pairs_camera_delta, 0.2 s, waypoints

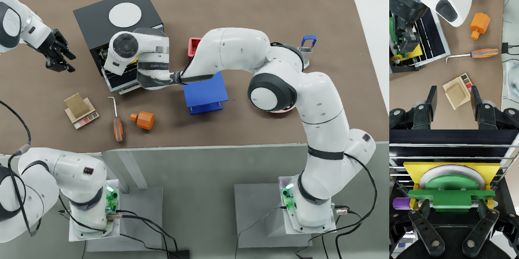R -283 -306 1266, -26 -20 94, -91 37 -17, 82. L -395 -212 1067, 35 37 86, 10 90 -42, 45. Camera 1165, -1 -42 -91

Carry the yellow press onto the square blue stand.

R: position x=+2 y=-1 z=+0 rotation rx=+0.0 ry=+0.2 rz=+0.5 | L: position x=+0 y=+0 z=+0
